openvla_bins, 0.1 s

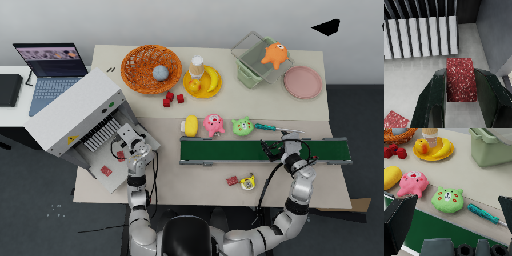R 289 34 852, -34 -63 70, 93 -35 14, 82. L -263 18 958, -58 -42 70, 74 -63 24, 26. Camera 1034, 0 -36 -93

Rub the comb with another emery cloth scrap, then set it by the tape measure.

128 128 128 128 128 128 255 122 122 131 128 127 125 0
